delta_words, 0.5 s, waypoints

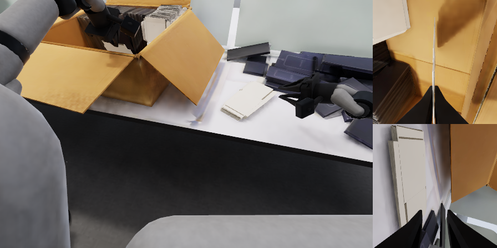R 304 357 485, -67 40 62, -30 -92 27, 28. L -237 246 611, 3 90 44, -31 43 -85, 2. Base. Camera 471, -1 72 70, 100 1 0

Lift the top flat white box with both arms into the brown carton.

R right 0 open 1 L down 7 tipaway 0 close 2 B500500500
